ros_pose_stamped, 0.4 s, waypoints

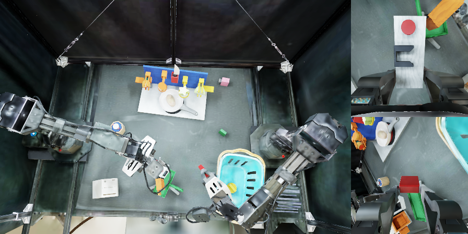R -149 -133 221, 57 39 -73, -54 -50 -68, 31. L -97 85 162, -11 -28 -95, -83 56 -7, 40. Camera -192 -20 1043, 30 0 -95, 3 -100 1
right_pose: {position: {x: -0.1491, y: -0.1325, z: 0.2211}, orientation: {x: -0.844, y: 0.388, z: -0.190, w: 0.317}}
right_gripper: {position: 0.0315}
left_pose: {position: {x: -0.0973, y: 0.0850, z: 0.1617}, orientation: {x: 0.460, y: -0.875, z: 0.099, w: 0.115}}
left_gripper: {position: 0.0399}

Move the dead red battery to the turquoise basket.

right_pose: {position: {x: -0.1755, y: -0.2574, z: 0.1913}, orientation: {x: -0.924, y: 0.346, z: -0.162, w: -0.013}}
right_gripper: {position: 0.0000}
left_pose: {position: {x: -0.0971, y: 0.0851, z: 0.1617}, orientation: {x: 0.461, y: -0.875, z: 0.100, w: 0.114}}
left_gripper: {position: 0.0000}
